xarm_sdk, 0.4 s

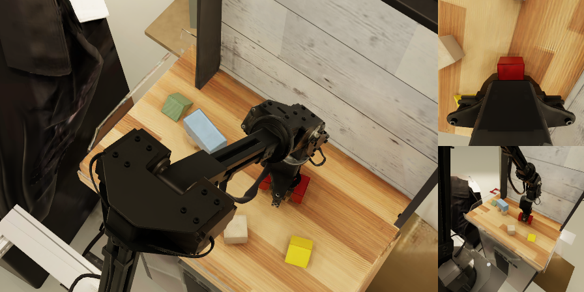R 318 -19 27, -3 0 -100, 96 27 -3, 29. Camera 11 -147 849, 32 25 -91, 62 -79 0
arm.set_servo_cartesian([317.7, -18.9, 26.7, -178.1, -0.4, 105.5])
arm.set_gripper_position(444)

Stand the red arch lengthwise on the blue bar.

arm.set_servo_cartesian([311.3, 19.0, 101.7, -178.7, -0.5, 92.9])
arm.set_gripper_position(0)
